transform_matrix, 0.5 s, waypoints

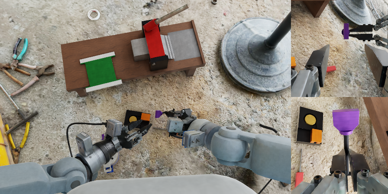R 346 -82 209, 52 47 -71, 84 -15 52, 6. L 301 0 256, 54 -73 -42, -46 -67 57, 45. Camera 104 7 1197, 29 -2 -96, -5 -100 0
right matrix: -0.139 0.844 0.518 0.346 0.870 -0.146 0.471 -0.082 0.473 0.516 -0.714 0.209; gripper: 0.006
left matrix: 0.704 -0.464 0.538 0.301 0.113 -0.674 -0.730 0.000 0.702 0.574 -0.422 0.256; gripper: 0.045

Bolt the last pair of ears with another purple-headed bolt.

right matrix: -0.138 0.843 0.519 0.346 0.869 -0.148 0.471 -0.082 0.474 0.516 -0.713 0.208; gripper: 0.000
left matrix: 0.707 -0.475 0.524 0.335 0.110 -0.658 -0.745 -0.045 0.698 0.584 -0.413 0.234
